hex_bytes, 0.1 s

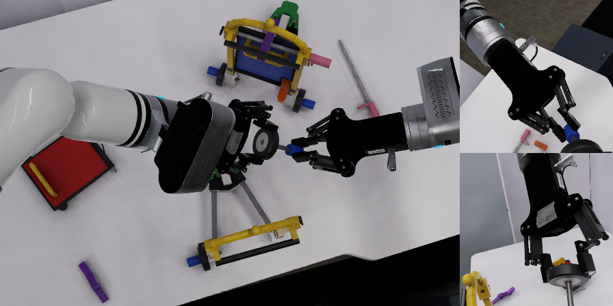R 97 742 203, -91 40 -8, -2 14 99, 14. L 36 708 205, 68 73 10, -38 46 -80, 43. Camera 978, 0 97 26, 100 0 0

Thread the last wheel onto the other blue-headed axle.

83D7F9823800800800FFF7FE804800800800800FFF
